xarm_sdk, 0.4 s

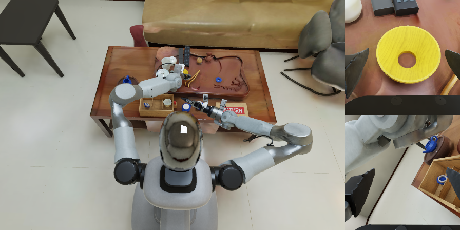R 467 -21 209, 41 91 4, 48 -18 -86, 85. L 772 -20 78, 75 -19 -64, -25 -97 0, 91. Camera -157 22 1176, 47 1 -88, 4 -100 1
right.set_servo_cartesian([466.8, -21.1, 209.1, -87.5, -30.9, -25.4])
right.set_gripper_position(783)
left.set_servo_cartesian([772.0, -19.7, 77.8, 179.7, -50.4, -14.1])
left.set_gripper_position(839)

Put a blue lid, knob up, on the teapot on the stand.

right.set_servo_cartesian([466.9, -21.1, 209.1, -87.4, -31.0, -25.5])
right.set_gripper_position(784)
left.set_servo_cartesian([721.8, -7.1, 117.3, 179.8, -47.8, -14.4])
left.set_gripper_position(720)
